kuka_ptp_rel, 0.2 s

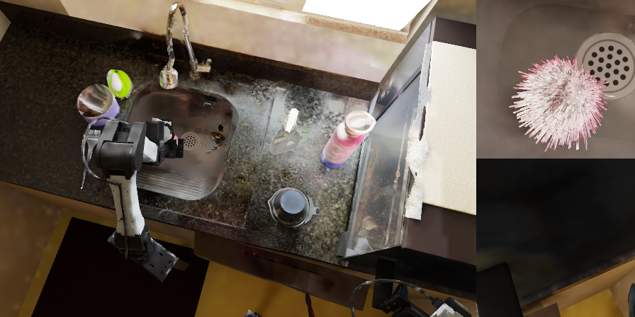R joints -52 70 75 -53 -41 -33, 272 -401 298, 82 0 -57, -3 -100 -4, 98. L joints 31 127 44 23 0 1, 332 428 -120, 43 25 -87, 50 -86 0, 98. Camera 79 -62 1118, 27 19 -94, 56 -83 0

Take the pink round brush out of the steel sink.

L: PTP_REL {A1 -0.02, A2 3.36, A3 1.98, A4 1.08, A5 -0.01, A6 -0.01}
